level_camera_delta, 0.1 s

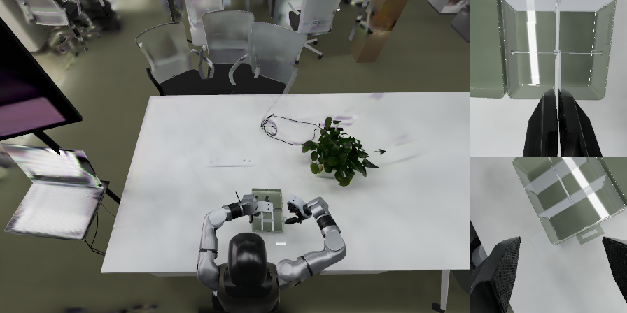R 229 1044 353, -57 82 1, 48 32 82, 64. L 90 1091 380, 25 97 0, -6 1 -100, 1. Camera 1192, -1 83 55, 100 2 0

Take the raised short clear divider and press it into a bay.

R500500500500500500501 L504500501499500501499
